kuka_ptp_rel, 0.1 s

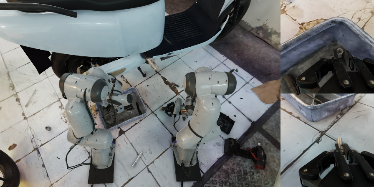R joints 18 16 -25 -167 104 116 -4, 287 -177 34, 29 79 -54, 95 -32 4, 17. L joints -11 15 -9 -156 78 132 11, 340 321 24, 19 68 -71, 97 -25 1, 24. Camera -188 14 1208, 47 0 -88, -2 -100 -1

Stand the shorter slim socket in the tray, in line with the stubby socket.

R: PTP_REL {A1 1.77, A2 -2.18, A3 1.45, A4 -0.13, A5 2.26, A6 2.46, A7 -2.40}
R: GRIP(0.3)
L: PTP_REL {A1 -0.08, A2 -2.30, A3 -0.49, A4 -0.72, A5 -2.50, A6 0.23, A7 1.40}
L: GRIP(24.2)
